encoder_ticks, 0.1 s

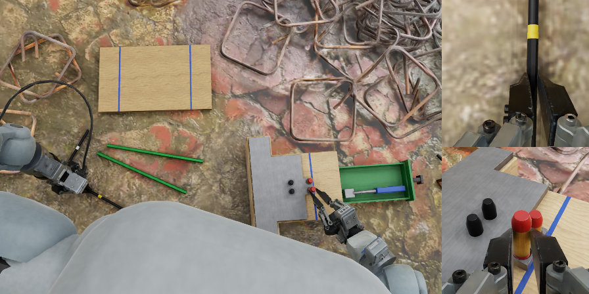R joints -96 50 17 87 15 21 -31, 260 -179 117, 54 70 -47, 79 -61 0, 14. L joints 56 -16 47 -79 4 -17 26, 82 404 11, -14 -36 -92, -98 17 8, 8. Camera 108 20 1174, 18 6 -98, 31 -95 0
956,2617,2239,3043,2213,2292,1699,14,2686,1863,2581,1147,2094,1851,2340,8

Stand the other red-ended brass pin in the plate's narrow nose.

964,2622,2234,3031,2211,2295,1696,0,2686,1863,2581,1147,2094,1851,2340,0
